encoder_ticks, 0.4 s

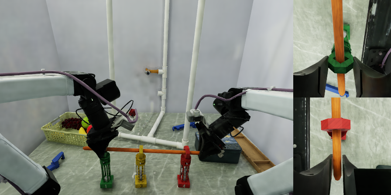R joints 8 61 48 -71 -44 -80, 147 -188 136, -1 70 -71, 100 3 1, 12. L joints -45 68 62 -71 16 43, 131 150 158, -1 -35 -94, -100 -2 2, 38. Camera -321 -11 520, 94 3 -35, 3 -100 0
2142,2738,2596,1245,1543,1141,12,1539,2822,2758,1239,2225,2538,38

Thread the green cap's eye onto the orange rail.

2142,2738,2596,1245,1543,1141,0,1514,2840,2784,1260,2219,2512,0
